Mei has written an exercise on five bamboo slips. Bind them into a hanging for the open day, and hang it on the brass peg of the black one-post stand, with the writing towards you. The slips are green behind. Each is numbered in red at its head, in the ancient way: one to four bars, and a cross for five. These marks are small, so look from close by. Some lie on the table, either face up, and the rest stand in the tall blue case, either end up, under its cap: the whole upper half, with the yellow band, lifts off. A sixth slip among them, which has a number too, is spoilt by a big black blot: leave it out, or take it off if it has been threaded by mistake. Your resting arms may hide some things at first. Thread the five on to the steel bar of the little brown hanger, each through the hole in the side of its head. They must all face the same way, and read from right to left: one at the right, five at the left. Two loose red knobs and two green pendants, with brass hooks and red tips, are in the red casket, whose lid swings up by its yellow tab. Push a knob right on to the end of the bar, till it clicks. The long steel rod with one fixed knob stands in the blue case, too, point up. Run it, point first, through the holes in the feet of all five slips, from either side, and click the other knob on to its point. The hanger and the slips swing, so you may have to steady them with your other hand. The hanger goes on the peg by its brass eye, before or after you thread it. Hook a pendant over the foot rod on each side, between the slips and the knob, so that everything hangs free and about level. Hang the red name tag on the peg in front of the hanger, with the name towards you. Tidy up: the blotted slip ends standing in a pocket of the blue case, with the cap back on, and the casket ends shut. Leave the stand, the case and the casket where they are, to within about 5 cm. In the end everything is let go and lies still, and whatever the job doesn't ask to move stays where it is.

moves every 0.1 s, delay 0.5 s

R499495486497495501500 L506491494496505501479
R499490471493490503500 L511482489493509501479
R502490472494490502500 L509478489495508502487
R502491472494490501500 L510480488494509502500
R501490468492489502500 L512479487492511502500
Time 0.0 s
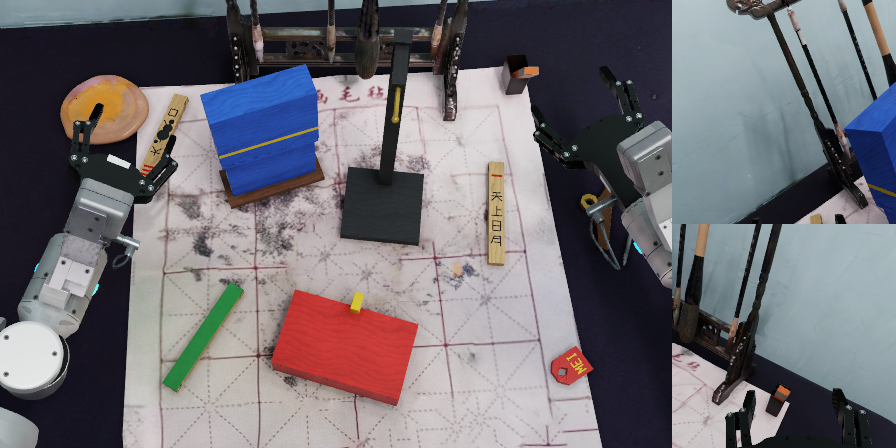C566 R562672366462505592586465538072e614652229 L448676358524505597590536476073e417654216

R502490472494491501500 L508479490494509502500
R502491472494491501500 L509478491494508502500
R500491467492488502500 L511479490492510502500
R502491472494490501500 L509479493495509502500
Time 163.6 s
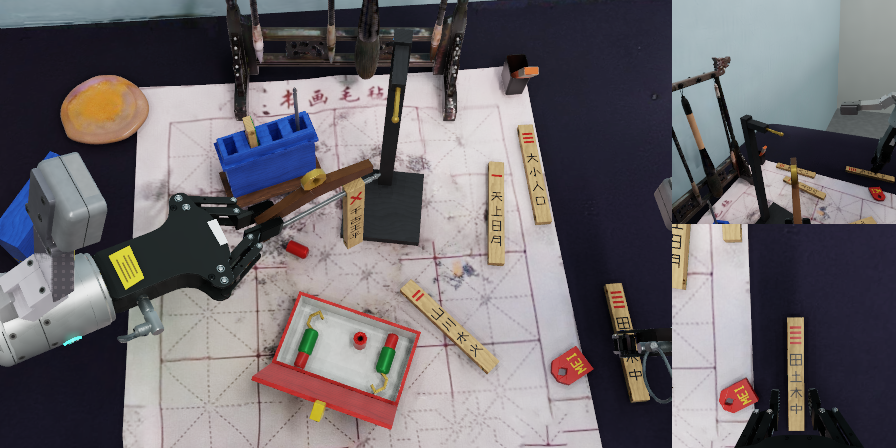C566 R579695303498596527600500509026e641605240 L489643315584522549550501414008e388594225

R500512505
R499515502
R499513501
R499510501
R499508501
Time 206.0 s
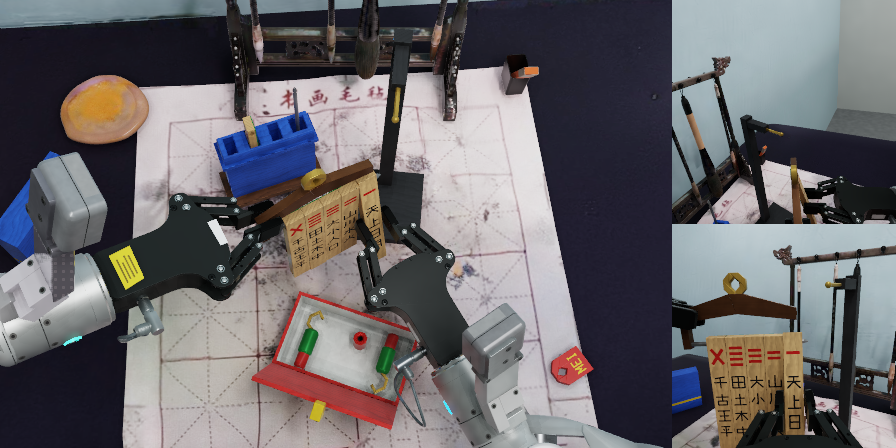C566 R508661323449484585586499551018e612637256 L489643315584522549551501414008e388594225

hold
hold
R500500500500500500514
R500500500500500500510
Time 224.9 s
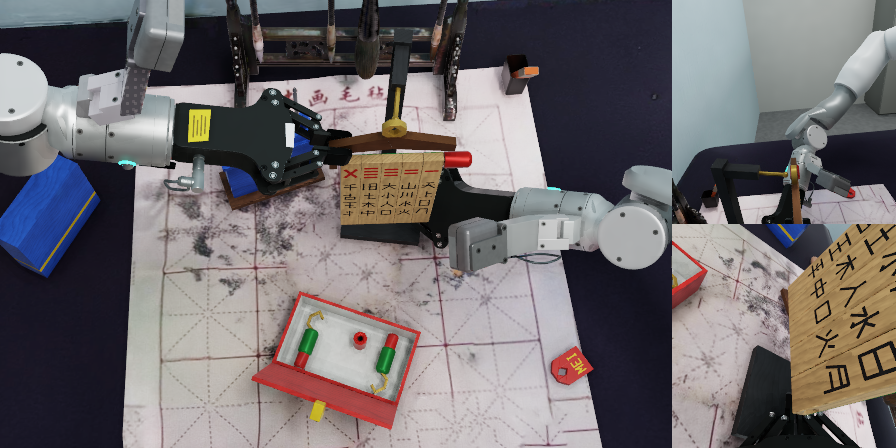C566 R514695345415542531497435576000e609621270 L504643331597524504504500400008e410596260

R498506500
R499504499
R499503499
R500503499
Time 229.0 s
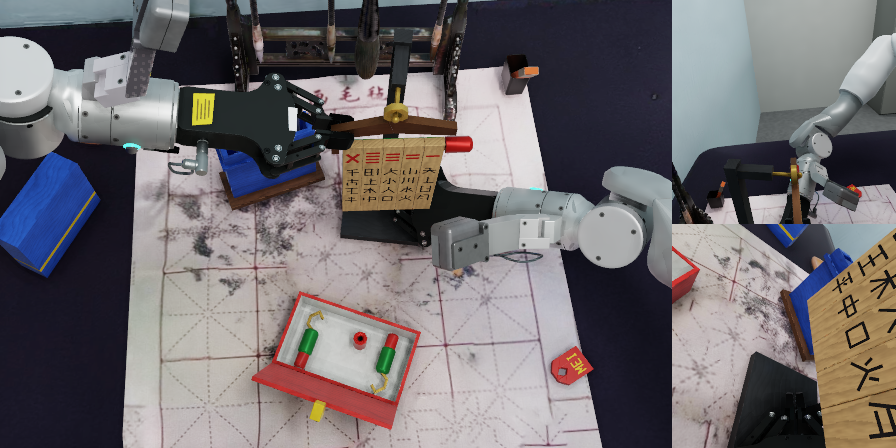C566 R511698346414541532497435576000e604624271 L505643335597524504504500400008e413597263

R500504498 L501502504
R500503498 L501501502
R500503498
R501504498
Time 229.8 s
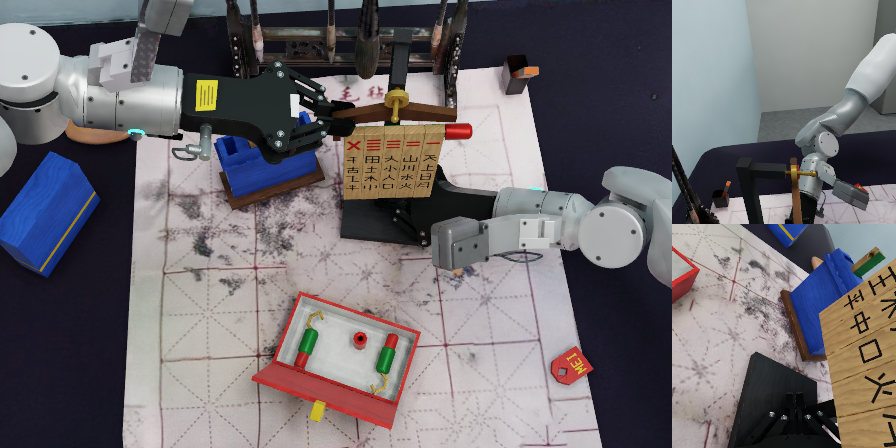C566 R511698346414541532497435576000e605623271 L505644339597524504504500400008e417599265

R500504498
R500503498
R500503498
R500504498
R500504498
R501503498
R500503498
R510496494 L500500500500500500519
R519488491 L500500500500500500519
R530485493503494494540 L500500500500500501515
R534487494505488490540
R532489497505488490540 L486497499
R528491499505489491522 L471494498
R520493499504492494509 L470494500
R519494500504493494500 L471499495500494500500
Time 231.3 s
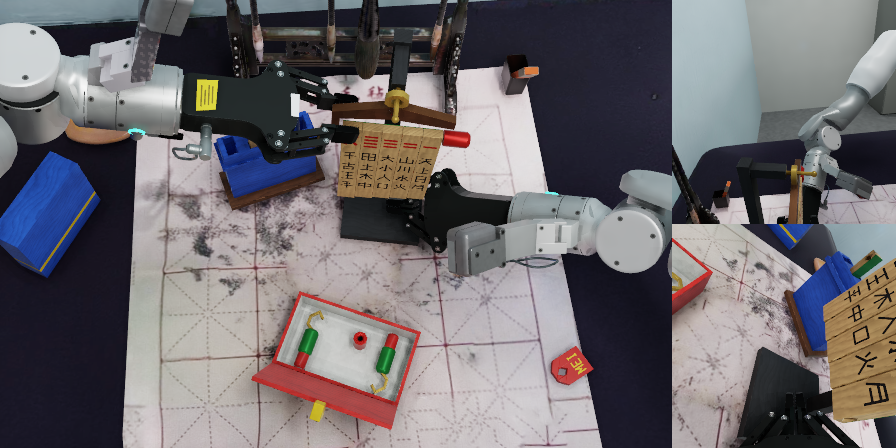C566 R515696343414543529494435576004e609621270 L505644339597524504504500400024e416599265

R521495497504491493500 L470505488500490500500
R521493499504491493500 L468507484500490500500
R521493499504491493500 L471507482500490500500
R521493499504491493500 L470508481500489500500
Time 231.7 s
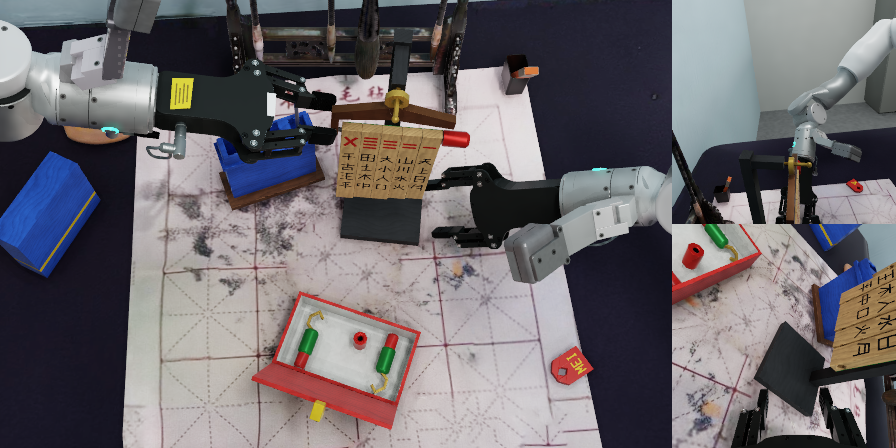C566 R527692340417552518473433569049e614614269 L499642338597524503503500400026e413598262

R521493499504492493500 L470508481499489500500
R520493498504491493500 L471508482499489500500e475505459
R521493498504490492500 L470508481500488500500e477506457
R520494499504491492500 L471509481500488500500
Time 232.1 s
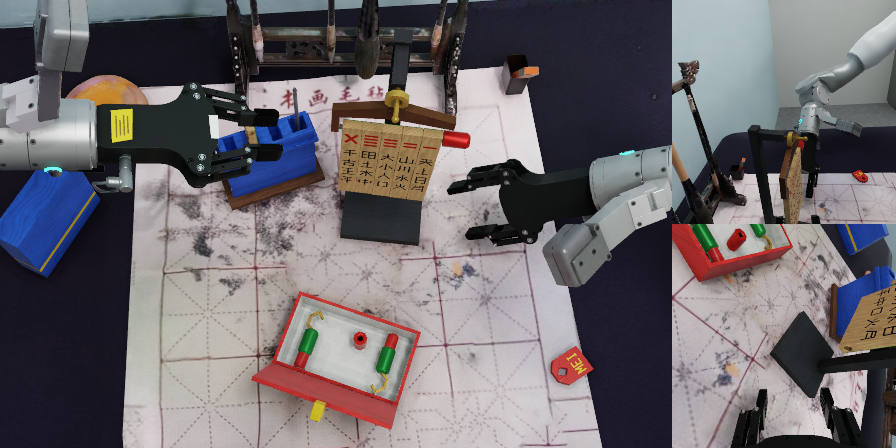C566 R535691338420559510457433560050e616610270 L487644334596524517517500401026e402596252

R518494498505492493500e505496497 L471509481499489500500
R517495495504491493500e505497496 L471509481499488500500
R515495494503491494500 L471509482500488500500
R513496494504491494500 L471508481500489500500
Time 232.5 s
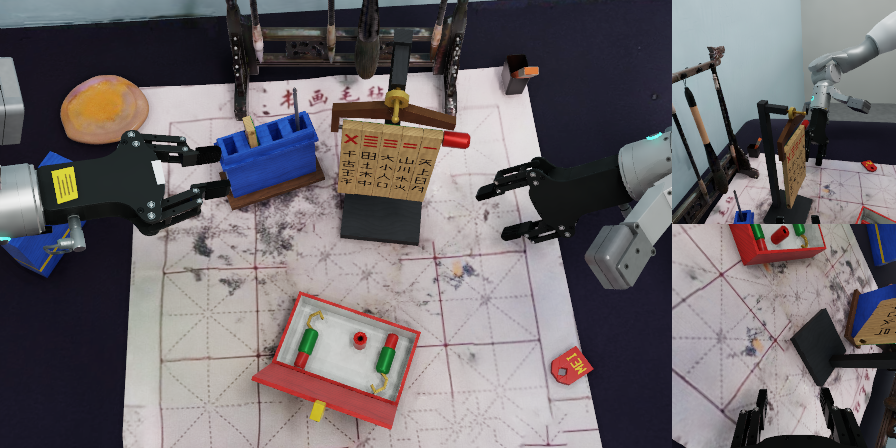C566 R543689337426567502442435549050e617606270 L475648327591525533533501406026e392596236

R512496493504491493500 L470510481500488500500
R510496492504491493500 L471510482500488500500
R510497488505488492500 L484506488499493500500
R511499484505486491500 L496502495
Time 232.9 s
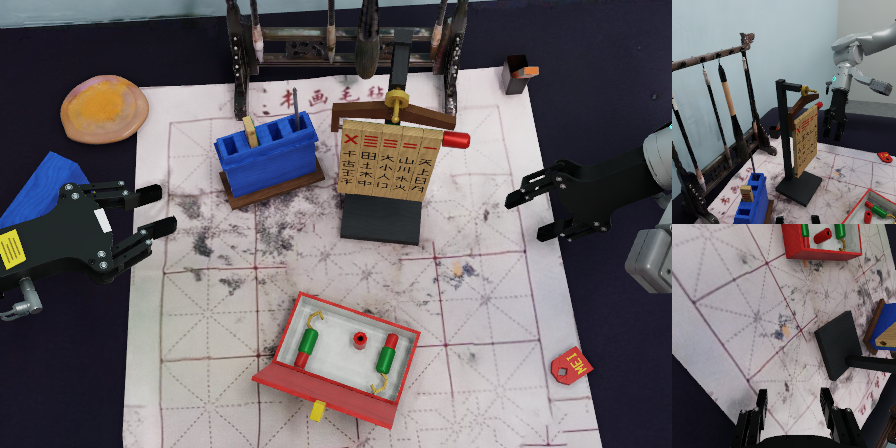C566 R551687335434575497429440537050e618604269 L463652320584525548550501413026e386597220

R508499482505486490500 L501500498
R506500481506486490500
R503502479506486490500
R502503477505486490500
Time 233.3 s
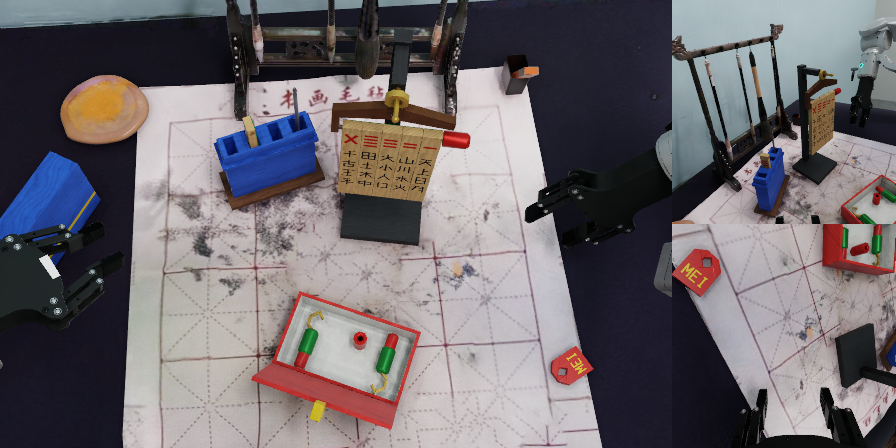C566 R557687331444582493419446522050e620601268 L451655313575525561563501422026e385597206

R500504476505485490500e504488497
R499504476506486490500e503487498
R499504475506486489500
R500504475505485489500
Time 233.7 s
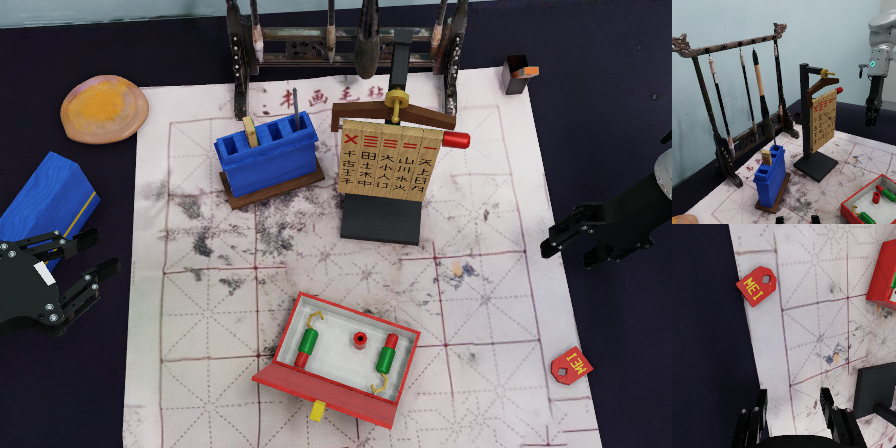C566 R561688323459591490409459500050e623598266 L451655313575525562564501423026e385597204

R499504477504486491500
R499503482504489493500
R500503485504492494500
R500501492502495496500
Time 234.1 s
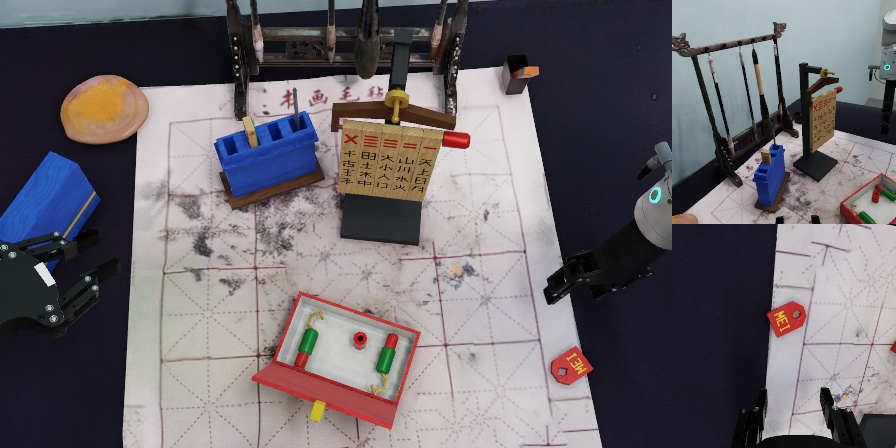C566 R562691313476597491406474478050e625594265 L451655313574525562564501423026e385597204

R499501493501496497500e497493503
R499501493502495497500
R499501492502495497500
R500501494502496497500
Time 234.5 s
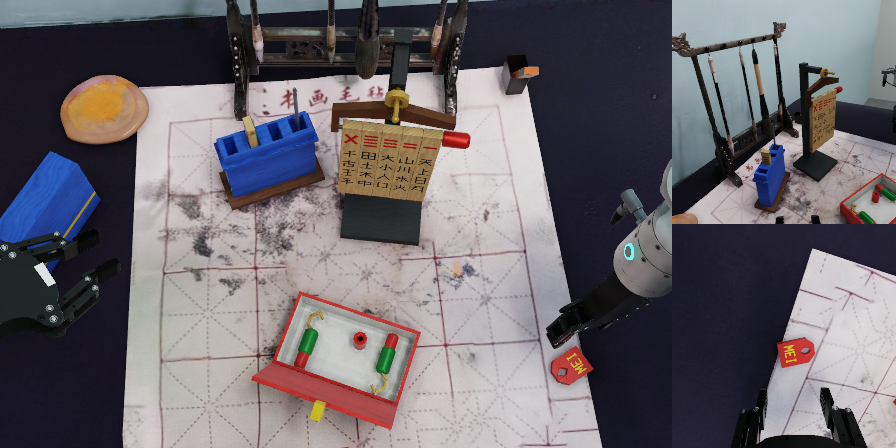C566 R562693304490599494409488460050e625593264 L451655313574525562564501423026e385597204

R500501494501496497500
R499501493501496497500
R499500495501496497500e495493504
R499500498e496493503
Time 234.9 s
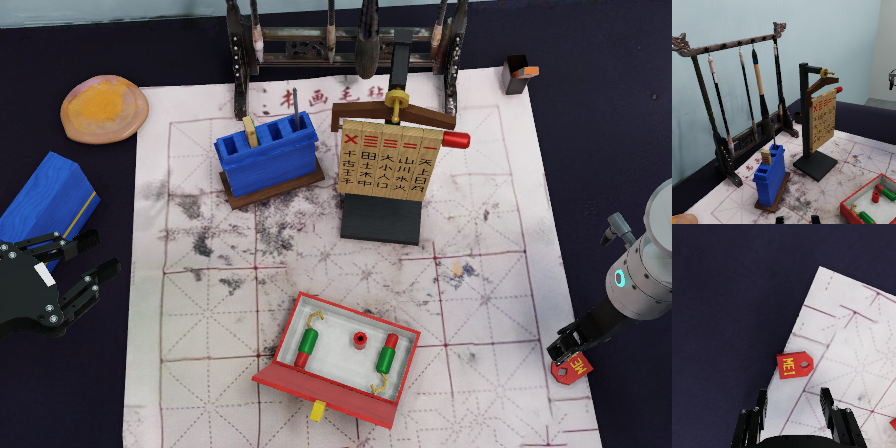C566 R562694301495600496412494453050e625591265 L451655313574525562564501423026e385597204

hold
hold
hold
R499507501
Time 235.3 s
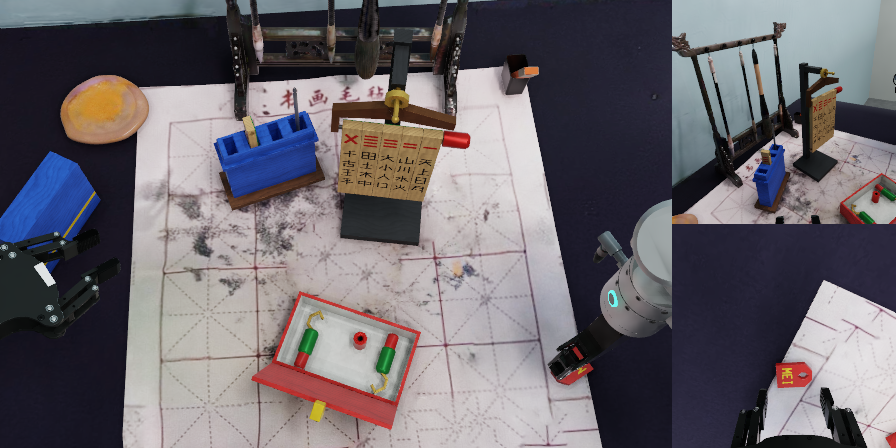C566 R563694298500600498414499449050e624591265 L451655313574525562564501423026e385597204

R499513501
R500515498
R500512498
R500510499
R500509499
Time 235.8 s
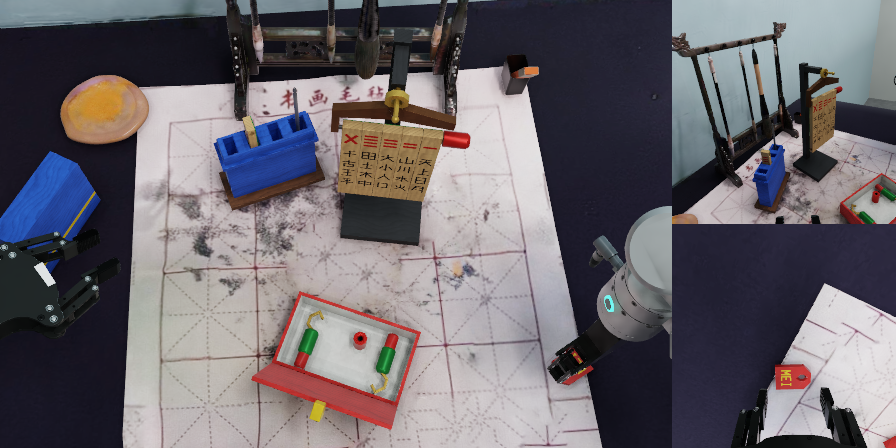C566 R562695298500600499415500447050e623590266 L451655313574525562564501423026e385597204

R500509499500500500500
R500508498
R500508498
R500506499
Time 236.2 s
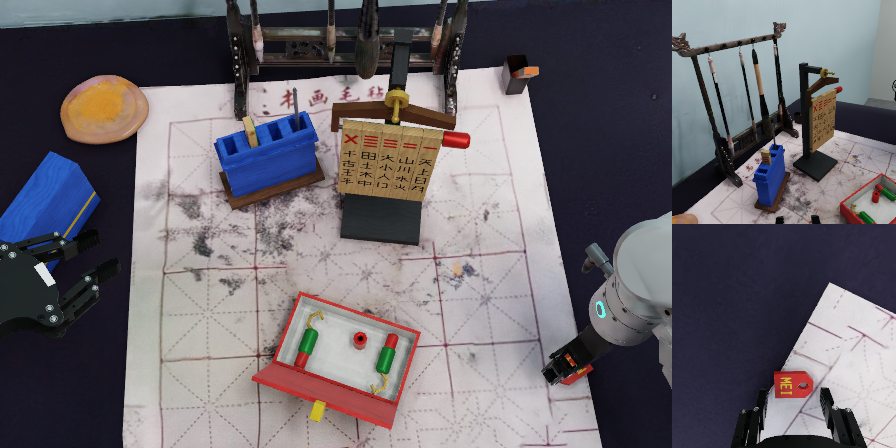C566 R562699298500600499415500447050e622592267 L451655313575525562564501423026e385597204

R500504499
hold
R500501499500500500460
R500501499500500500460
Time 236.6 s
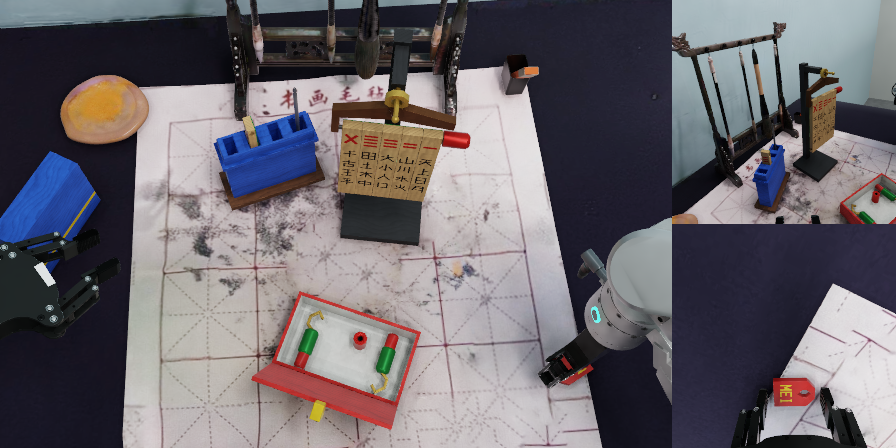C566 R562702298500600499415500447050e622593267 L451655313575525562564501423026e385597204

R500501499500500500461
R500501499500500500461
R501501498500500500461
R501501498
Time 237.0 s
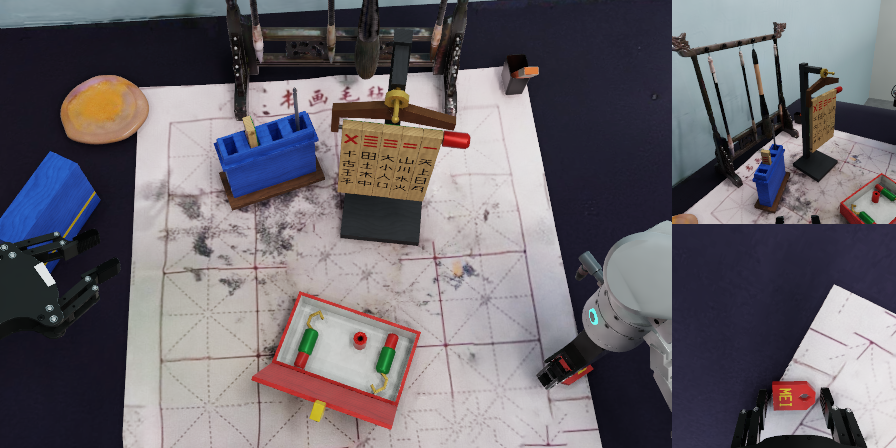C566 R562703298500600499415500447044e621594268 L451655313575525562564501423026e385597204

Re498496502
Re498496502
hold
hold
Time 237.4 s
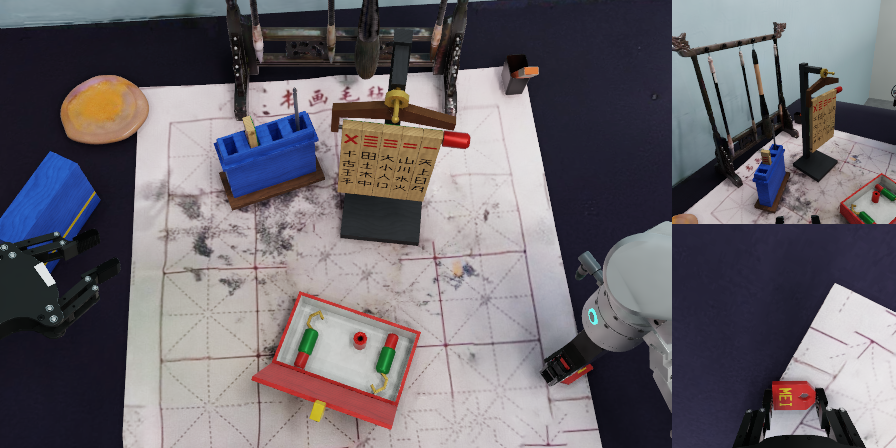C566 R562703299500600500415500447039e621594268 L451655313575525562564501423026e385597204

hold
R496495494499505500490
R492489490499510500490
R490491490500513500490
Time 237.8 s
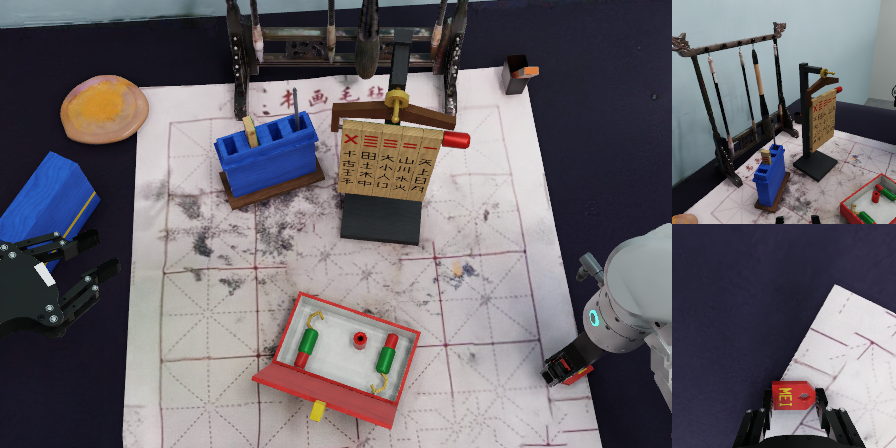C566 R562703298500600500415500447039e621593268 L451655313575525562564501423026e385597204

R490496492501515500490
R492499492500516500490
R494499493500517500490
R495500494500517500490
R494500494499516501490
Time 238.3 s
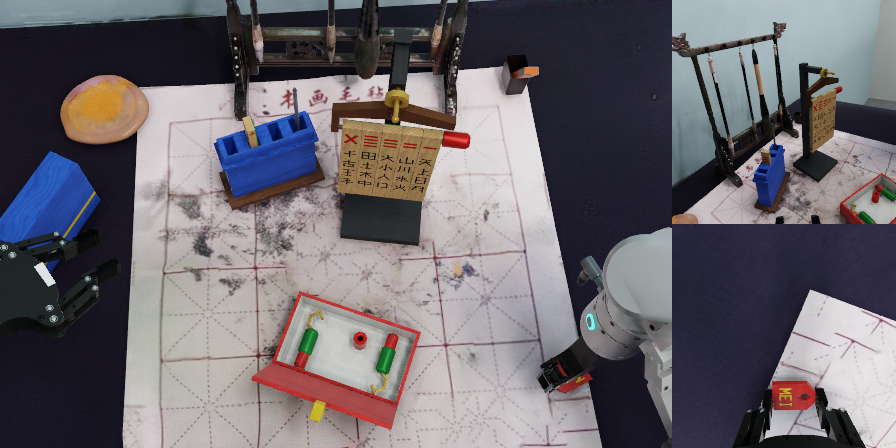C566 R560701296500600499410500457039e621592268 L451655313575525562564501423026e385597204

R495500495499516501490
R496500495500517500490
R496500495500517500490
R495500494500517501490
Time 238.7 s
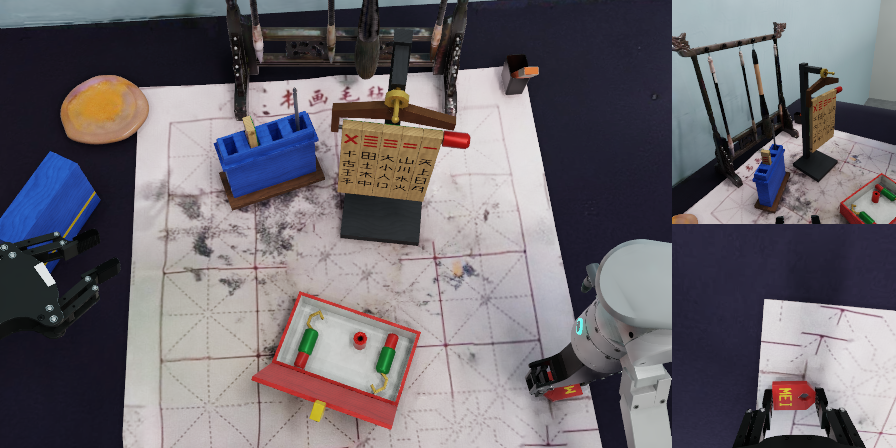C566 R558700293501600500402501481039e621592268 L451655313575525562564501423026e385597204

R495500495500517501490
R496500494499517500490
R496500495499517500490
R495500495500517501490
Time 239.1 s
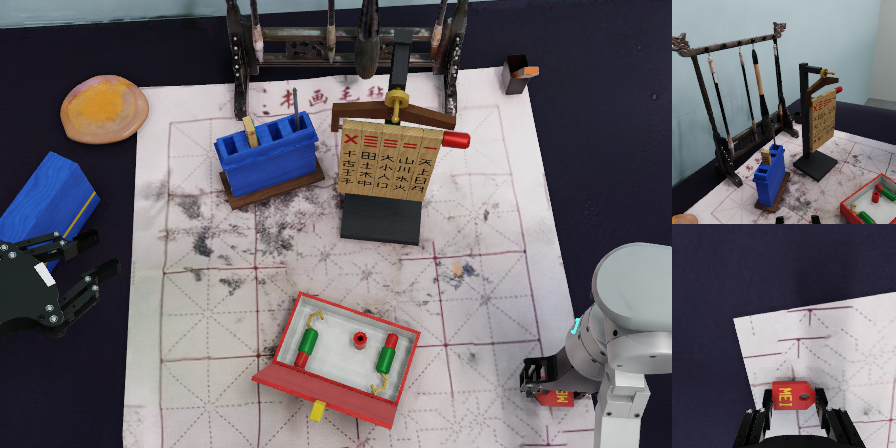C566 R556701291500600500400500507039e621594268 L451655313575525562564501423026e385597204

R496500496500517501490
R497500496499517500490e498498502
R497499497500517500490e497497503
R497498499501516500490
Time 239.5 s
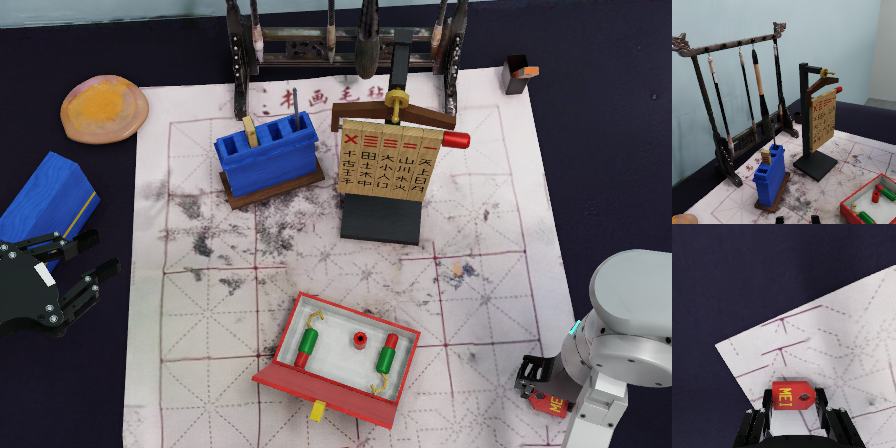C566 R555701290500600500405500533039e621595268 L451655313575525562564501423026e385597204

R497499499500509501490
R498500499
hold
hold
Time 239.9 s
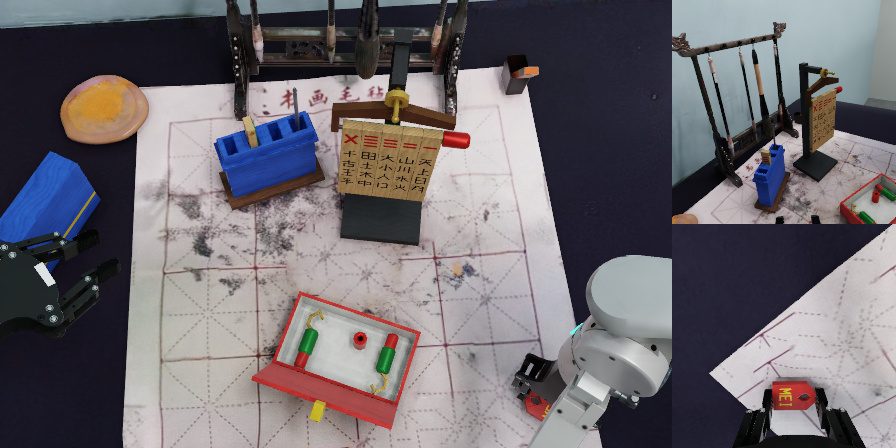C566 R554701288500600499417500556039e621596268 L451655313575525562564501423026e385597204

hold
R499503500
R499506500
R501507501499499499490
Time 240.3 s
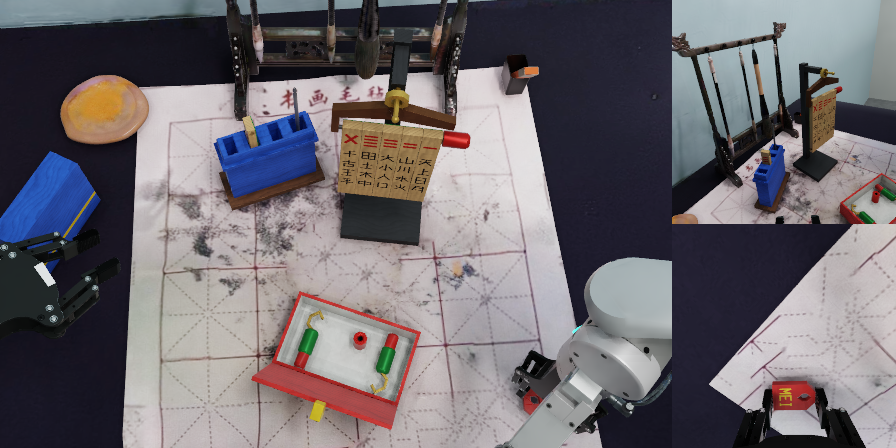C566 R553701288500600500424500565039e621596268 L451655313575525562564501423026e385597204

R501506500
R500504500
hold
R500501501500500500514
R500500501500500500512
R500500501500500500510
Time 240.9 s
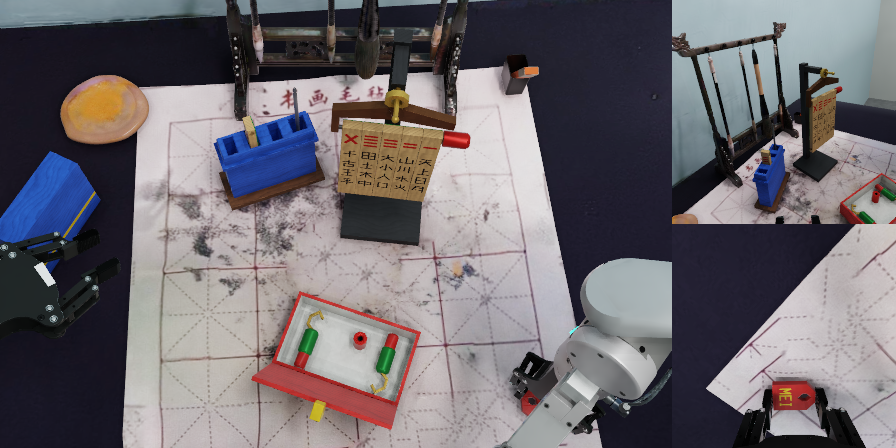C566 R553702288500600499424500565039e621597268 L451655313575525562564501423026e385597204

hold
hold
hold
hold
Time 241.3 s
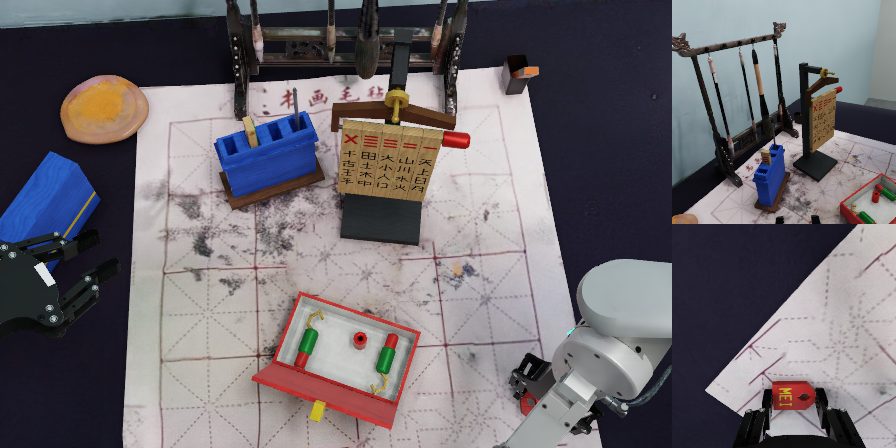C566 R553703288500600499424501565044e620597269 L451655313575525562564501423026e385597204

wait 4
R500497499495500505500
R500493499489500510500
R503493503488502512500
R503495504488502511500
R503497502488502511500
R502498502488502511500
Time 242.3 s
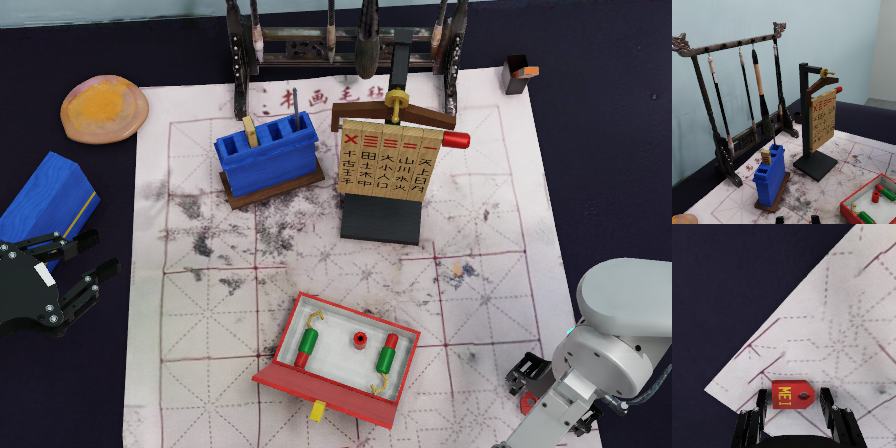C566 R553703287498600497423501564050e621598268 L451655313575525562564501423026e385597204

R503498502487502511500
R503498503487501511500
R502500503493501506500e496501504
R501502502e498497503
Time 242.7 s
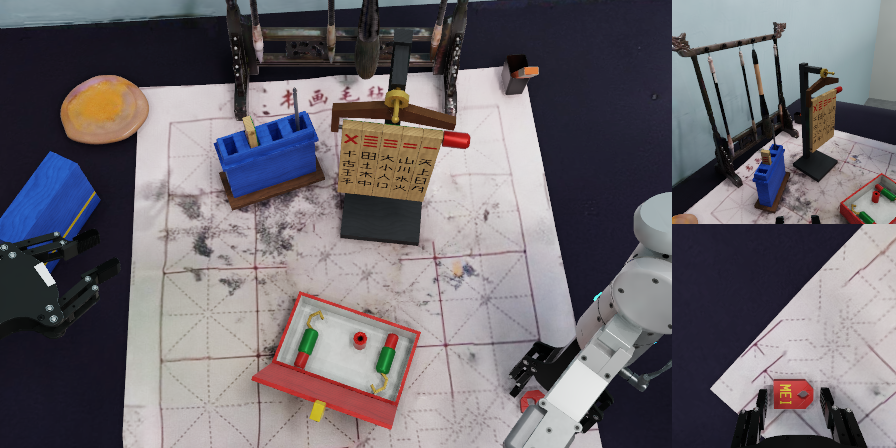C566 R552700287482596478423500564050e624598265 L451655313575525562564501423026e385597204

hold
hold
hold
R499502499
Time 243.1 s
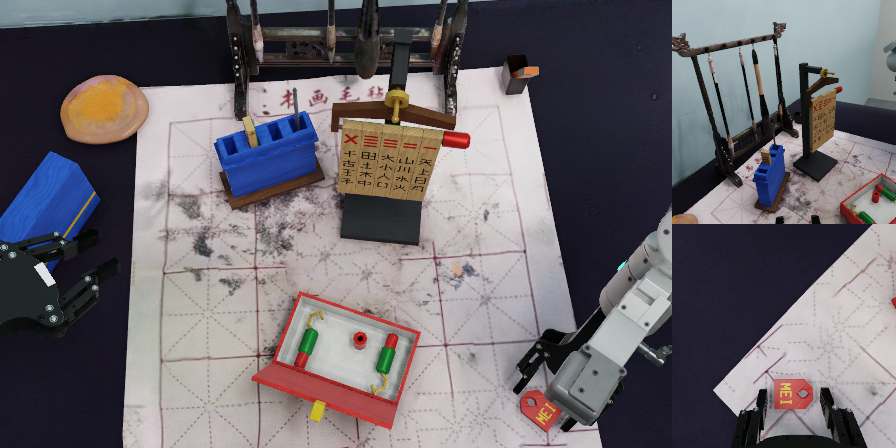C566 R553699287467586462424500565050e624601265 L451655313575525562564501423026e385597204

R497504498
R497506496
R497507495
R498507495
R498505496e496496504
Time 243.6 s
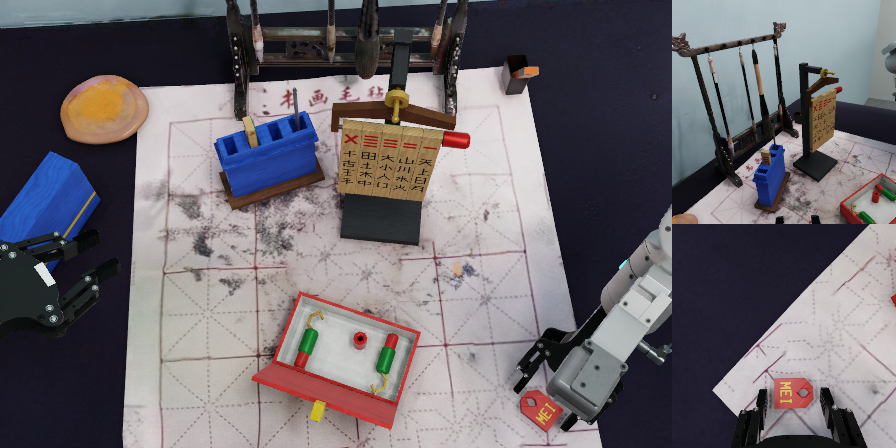C566 R553699287467586461424500565050e624601265 L451655313575525562564501423026e385597204

R500503497e497495504
hold
R501501499500499499460
R500501499500499499460
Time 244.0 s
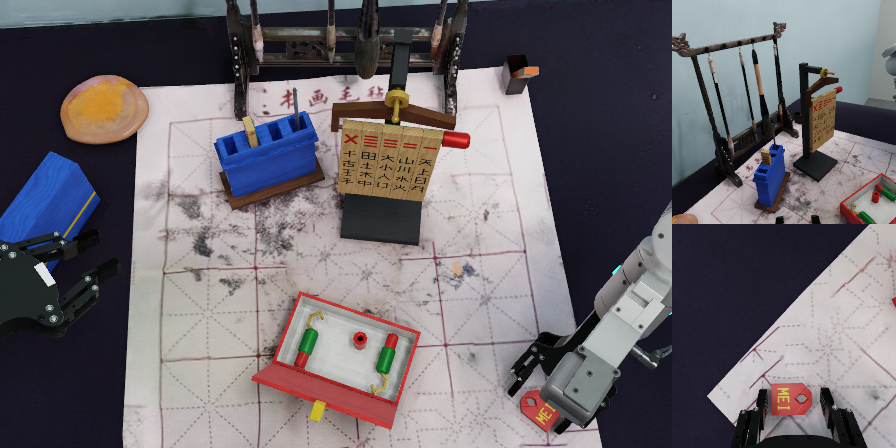C566 R552701287466586462424499565050e623601266 L451655313575525562564501423026e385597204

R500500500501500500461
R501500500500500500461
R501500500500500500461
hold
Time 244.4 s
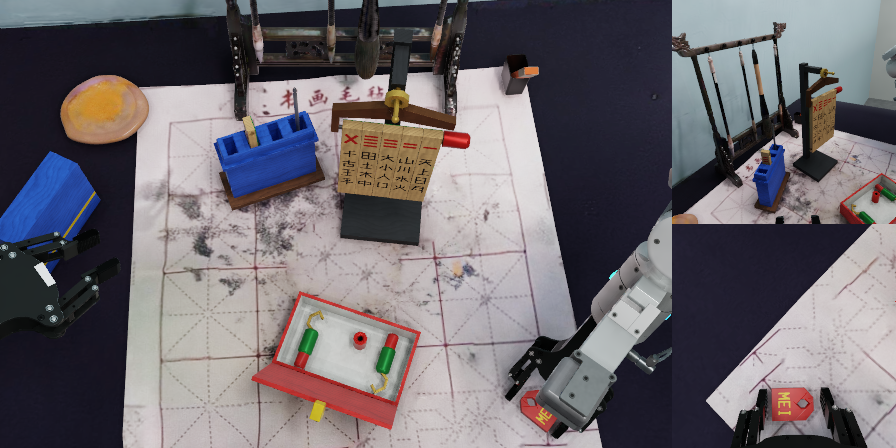C566 R551702286467586461424500565045e622600267 L451655313575525562564501423026e385597204

hold
hold
hold
R500490501501501500490 L510511505497500499474
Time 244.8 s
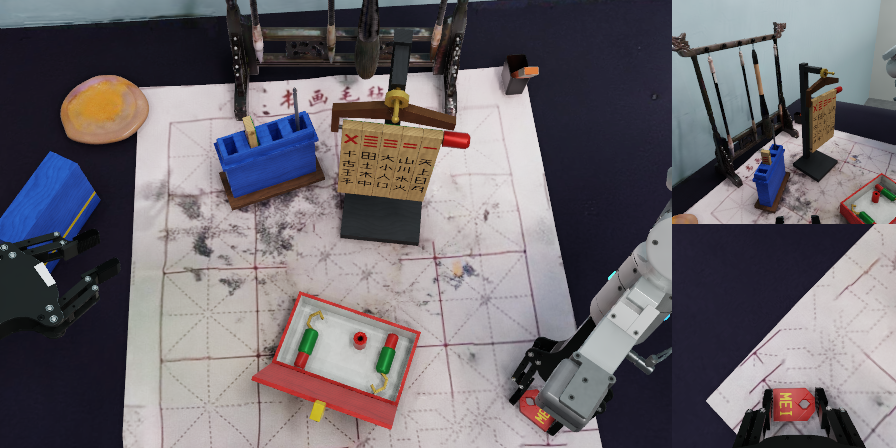C566 R551702286467586461424500565039e622600267 L451655313575525562564501423026e385597204

R499480502502501500490 L520521510493499497474
R497475504503501501490 L526527510492500497486
R498484503 L516519505495501499500
R495490506505503502490 L516518505495500499500
R491492509509505503490 L520523509493499497500
R490491510510505504490 L526528509491500497500
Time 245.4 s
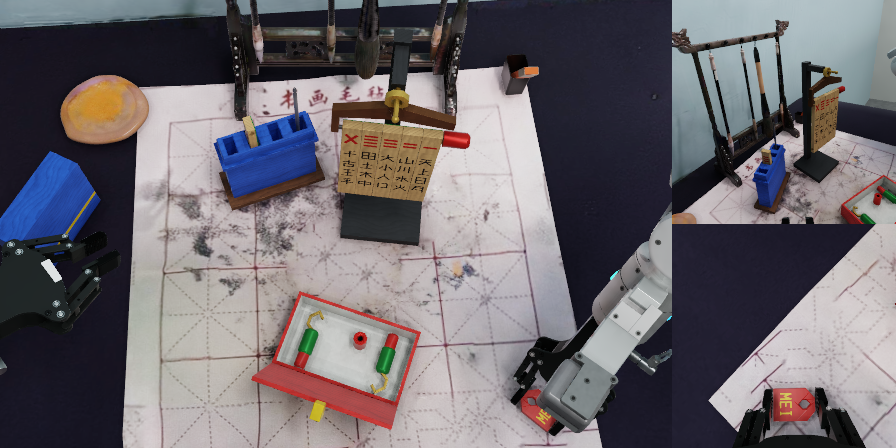C566 R551700286467586462424499565039e623599266 L453657314574526562564498424007e385598207

R494494506506503503490 L516519505495500499500
R494494507506503503490 L516518505495500499500
R492493510509505503490 L520523509493499498500
R490491510511505504490 L526527509492500497500
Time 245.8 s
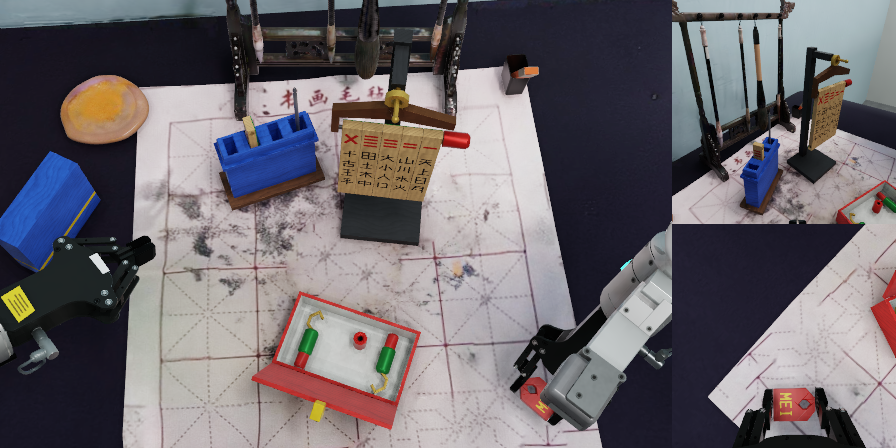C566 R549694288464588469426493567039e626596263 L461665318575528560565489425000e386599218

R494494505507503503490 L517518505495500498500
R494494505506503502490 L517516507494500499500
R492493510509505503490 L523519512492499498500
R490492510510505504490 L530521512492499497500e516519523
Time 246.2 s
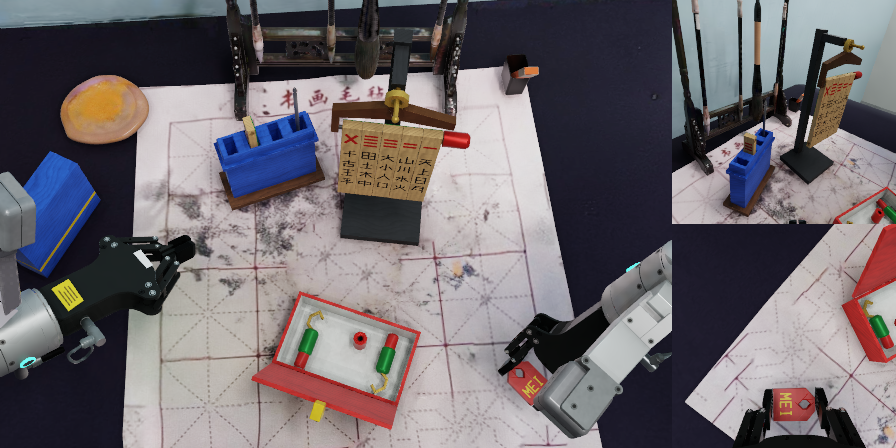C566 R546692291458589482431482570039e630595260 L468673322575531558565480427000e389601228

R494495505506503502490 L518515506495499498500e510514511
R494495504506503502490 L519512507494499497500
R491493509509505504490 L525513512491499497500
R490493508510505504490 L534513513490500497500
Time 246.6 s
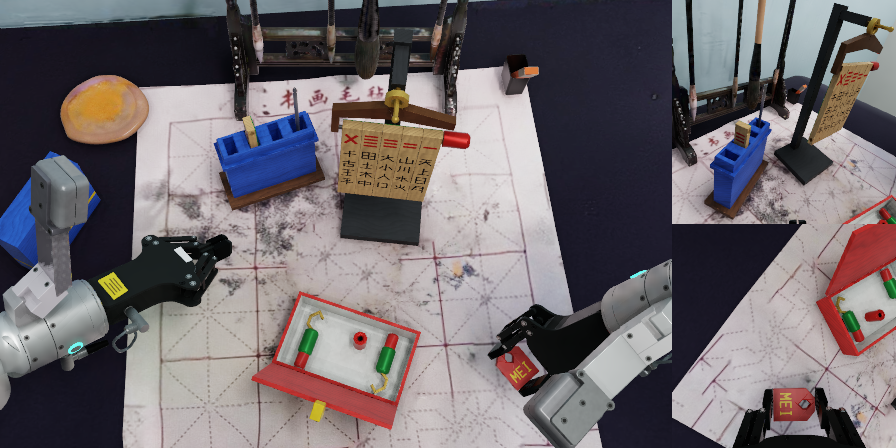C566 R542689295453588495436470571039e632595256 L476681326576534556565471430000e393605237

R495496504505503502490 L521508508494500498500
R494495503505503503490 L521507509494499498500
R491492509509505504490 L526509513491498497500
R490492507510505504490 L535508514490500496500
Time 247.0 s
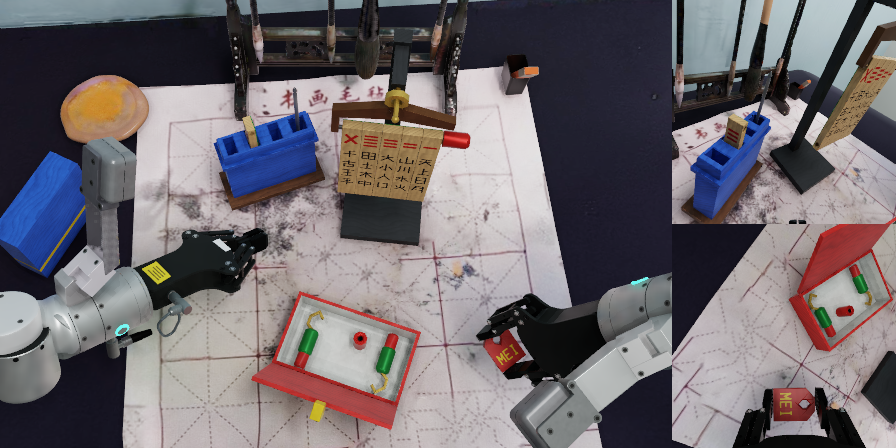C566 R539686299449585509442458570039e634595253 L484687330576536554565461435000e398610244

R494495503505503502490 L522506509494500497500
R494495503505503502490 L522505509495499498500e515513508
R491491509509504503490 L527508512491498497500e521515511
R489490507510504504490 L535507514490499495500
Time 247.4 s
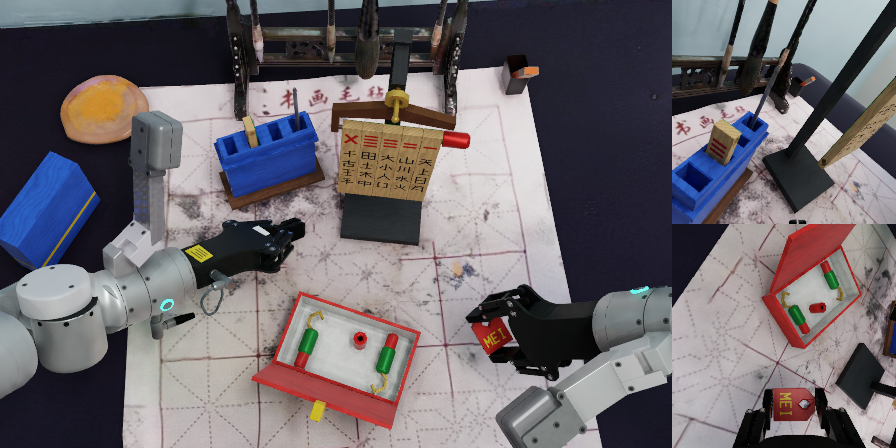C566 R536683302446581522449447568039e636596251 L494691335577539551564451441000e405613252

R493494504505503502490 L522505509494500497500
R491490505507504503490 L508502503
R486482513514507505490
R483478511515507506490
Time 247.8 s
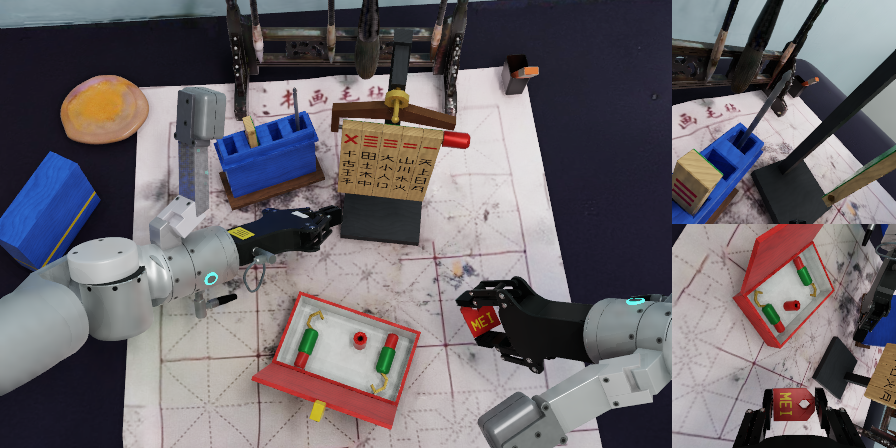C566 R532680305444575535455437564039e636597250 L504693340578541547563442448000e412617257

R482477510514506506490
R482474511515507506490
R482473511515507506490
R487485503508503504490
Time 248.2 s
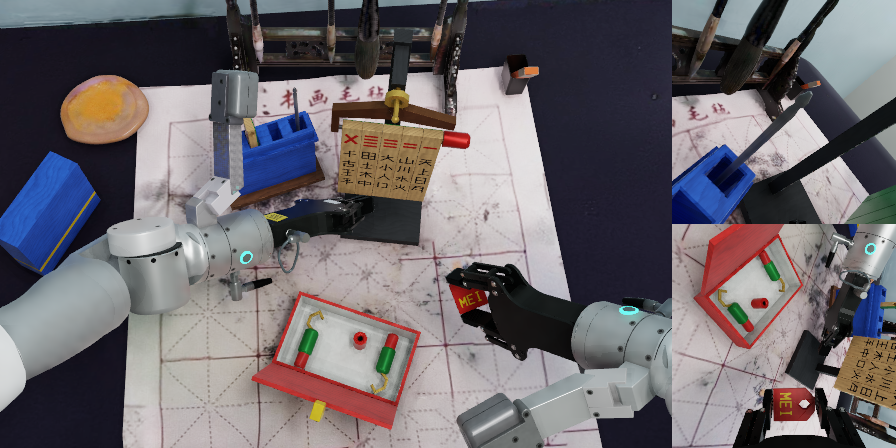C566 R529674310443566549464426557039e636598251 L511694344579542545561436452000e419620261

R487485504508503504490
R487476512513506505490
R488485506508503503490
R488485506508504503490
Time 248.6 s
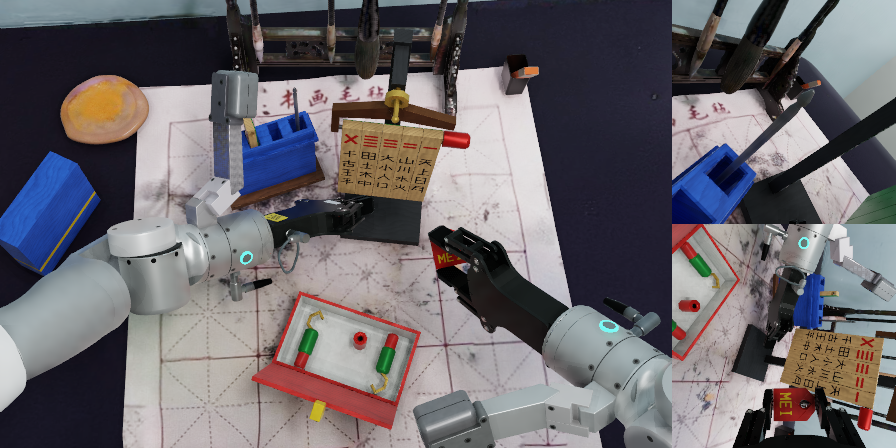C566 R523663316445547570477412541039e632602255 L511695344579542545560436452000e419620261

R487476512513507505490e482524510
R487485506508503504490e487520506
R490490504506503503490
R492485508508505504490
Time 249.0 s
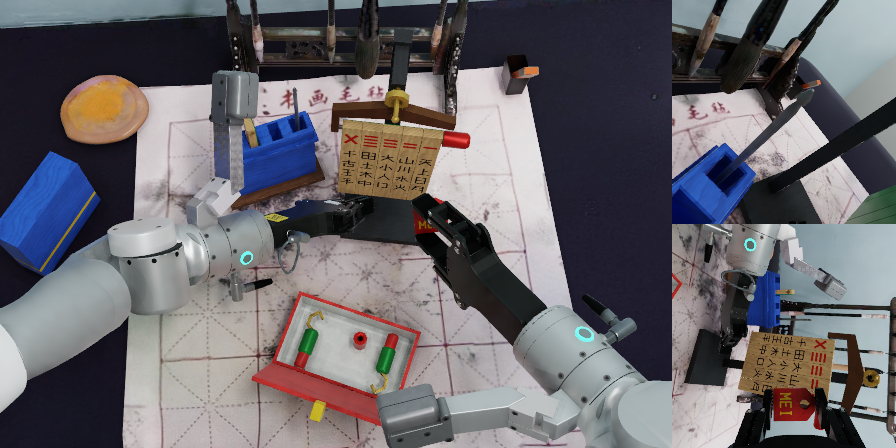C566 R518654320447532579485405528039e628607260 L511695343579542545560436452000e419620261

R489486506507504504490
R492490505506503502490
R494493506504502502490
R496495507503501501490
